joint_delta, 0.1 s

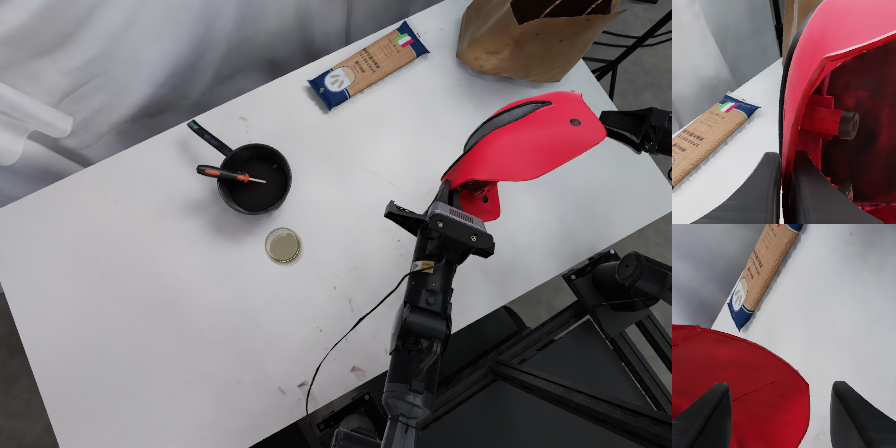R joints -53 68 -36 67 68 -38, 271 -347 237, 78 38 -49, -27 -50 -82, 39. L joints -49 79 -51 0 -4 10, 297 -13 301, 65 -69 -32, -75 -64 -17, 4. Camera 233 214 896, 17 -9 -98, -49 -87 0

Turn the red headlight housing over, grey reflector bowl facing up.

R500500500500500500501 L490513510459455655496
